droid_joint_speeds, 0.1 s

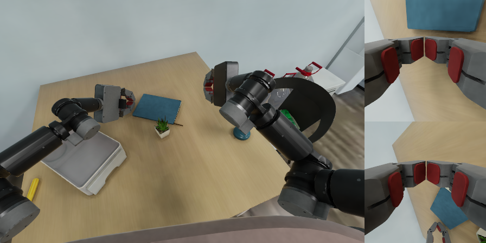R joints -60 110 -135 86 -24 -84 -43, 675 -192 143, 74 8 -66, -67 9 -74, 6. L joints -128 -97 135 -53 -1 41 60, 741 176 30, 70 -28 -66, -61 25 -75, 7. Torso joints 17. Base. Head -7 52. Camera 77 -9 672, 61 -7 -79, -12 -99 0

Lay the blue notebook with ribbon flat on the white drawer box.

[0.00, 0.00, 0.00, 0.00, 0.00, 0.00, 0.00, 0.95, 0.01, -0.02, 0.00, 0.14, 0.02, -0.08, -0.01, 0.94, 0.000, 0.000, 0.000, 0.00, 0.00, 0.00]
